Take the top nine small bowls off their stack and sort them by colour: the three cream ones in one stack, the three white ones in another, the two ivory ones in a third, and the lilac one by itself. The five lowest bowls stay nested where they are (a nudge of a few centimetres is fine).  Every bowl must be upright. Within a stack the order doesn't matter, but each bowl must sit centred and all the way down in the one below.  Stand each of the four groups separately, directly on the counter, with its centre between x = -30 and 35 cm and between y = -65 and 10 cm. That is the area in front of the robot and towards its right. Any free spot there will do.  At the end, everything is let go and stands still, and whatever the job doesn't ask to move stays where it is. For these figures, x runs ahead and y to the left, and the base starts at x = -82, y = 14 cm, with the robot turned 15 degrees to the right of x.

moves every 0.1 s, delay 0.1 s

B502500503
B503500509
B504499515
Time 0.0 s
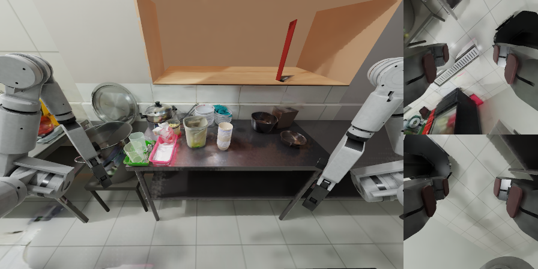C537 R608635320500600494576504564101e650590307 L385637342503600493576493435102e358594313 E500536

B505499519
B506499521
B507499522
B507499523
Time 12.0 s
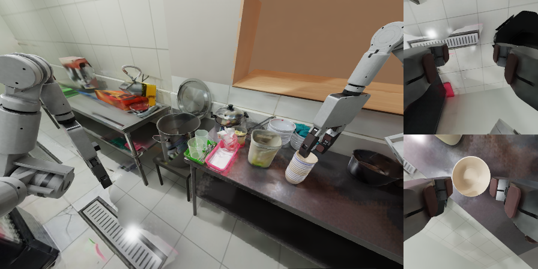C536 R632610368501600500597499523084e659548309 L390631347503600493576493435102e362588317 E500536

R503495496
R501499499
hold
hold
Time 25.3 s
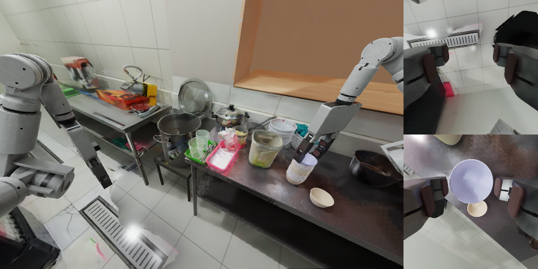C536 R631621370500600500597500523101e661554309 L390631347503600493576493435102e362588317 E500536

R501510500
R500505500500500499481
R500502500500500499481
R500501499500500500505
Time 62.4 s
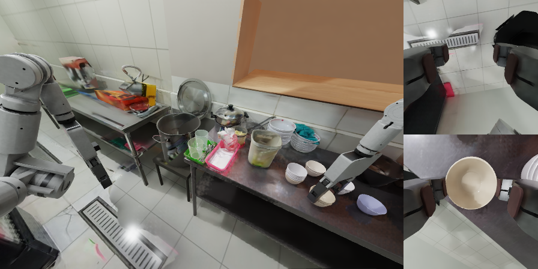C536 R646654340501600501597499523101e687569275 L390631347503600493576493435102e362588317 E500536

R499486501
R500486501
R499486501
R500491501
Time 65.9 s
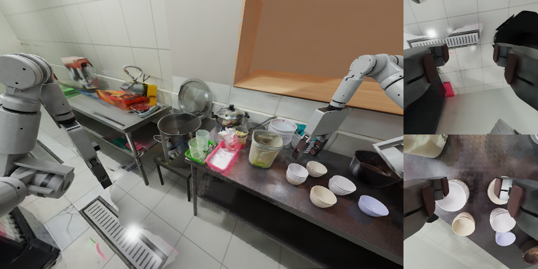C536 R642632385500600501597500522101e658554311 L390631347503600493576493435102e362588317 E500536

hold
hold
hold
hold
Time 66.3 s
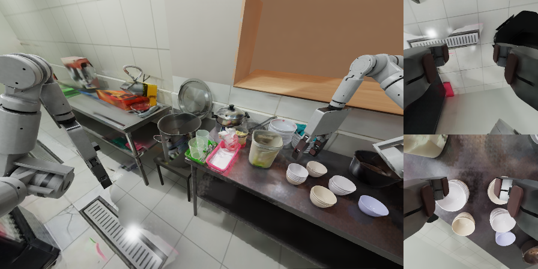C536 R642632385500600501597500522101e658554311 L390631347503600493576493435102e362588317 E500536

hold
hold
hold
hold
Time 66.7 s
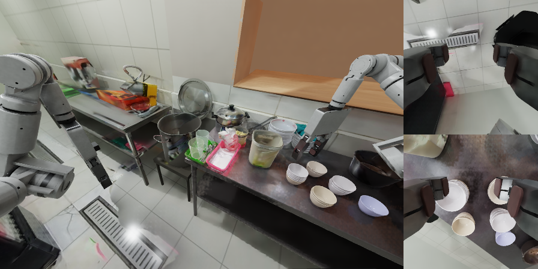C536 R642632385500600501597500523101e658554311 L390631347503600493576493435102e362588317 E500536

done
